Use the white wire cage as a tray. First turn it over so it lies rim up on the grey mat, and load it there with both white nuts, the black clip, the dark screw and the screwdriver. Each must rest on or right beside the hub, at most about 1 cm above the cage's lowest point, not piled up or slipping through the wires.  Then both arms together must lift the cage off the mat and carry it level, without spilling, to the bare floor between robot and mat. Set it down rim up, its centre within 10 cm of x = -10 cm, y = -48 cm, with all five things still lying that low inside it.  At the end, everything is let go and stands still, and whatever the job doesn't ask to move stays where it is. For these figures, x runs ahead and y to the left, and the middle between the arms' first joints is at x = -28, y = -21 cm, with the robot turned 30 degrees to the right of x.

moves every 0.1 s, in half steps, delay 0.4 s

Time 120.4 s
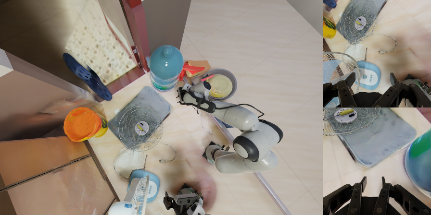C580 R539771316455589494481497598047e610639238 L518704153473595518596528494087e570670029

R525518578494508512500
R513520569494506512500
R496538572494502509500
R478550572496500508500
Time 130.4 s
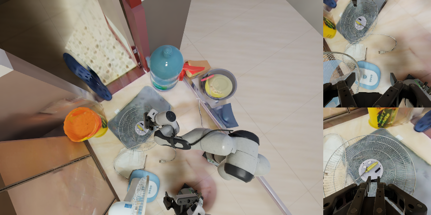C580 R467758258449586493488502599019e587639223 L518704153473595518596528494087e570670029

R474592522
R475586520505498504490
R476582518506498505490
R476570515506496505490
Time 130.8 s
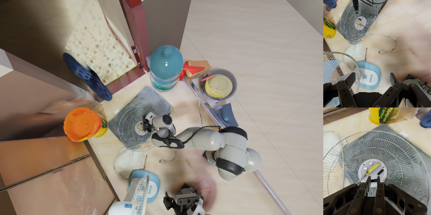C580 R464771256449586493490503599019e581646228 L518704153473595518596528494087e570670029

R478564514506496505490
R479556512506496505490
R482548516506498505490
R483544515506498505490
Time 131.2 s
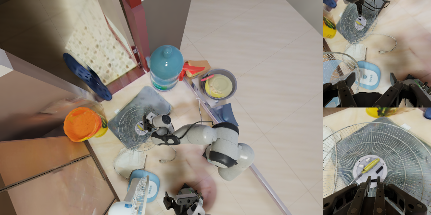C580 R463781256449586493491503600019e577652232 L518704153473595518596528494087e570670029

R483538515505498504490
R486536515505496504490
R486536515506496505490
R486536515506496505490
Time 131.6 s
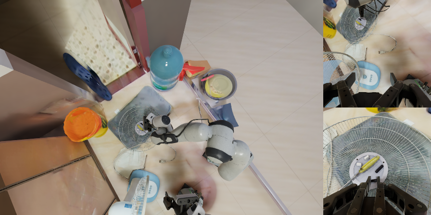C580 R462787256449586493491503600019e574656235 L518704153473595518596528494087e570670029

R488536514506498505490
R488532514505498504490
R488526514505498504490
R487520512505496504490
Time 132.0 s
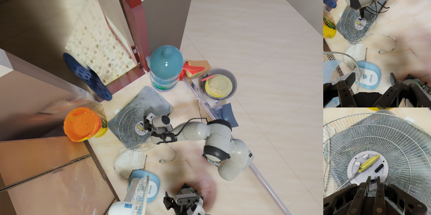C580 R462790256449586493491503600019e573658237 L518704153473595518596528494087e570670029

R488516514508496504490
R488516514508496504490
R489518513507496503490
R490518510
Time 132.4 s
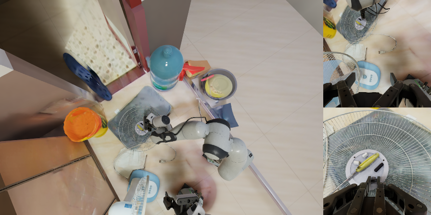C580 R462792256449586493491503600019e573660238 L518704153473595518596528494087e570670029

R492514506
R494508505
R497502502
hold
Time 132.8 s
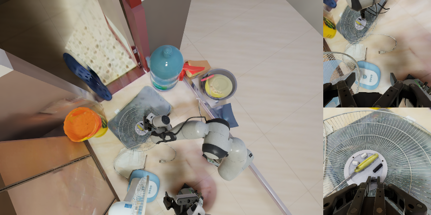C580 R461793257448585493489501599019e572661238 L518704153473595518596528494087e570670029

hold
hold
R504500499
R506500501
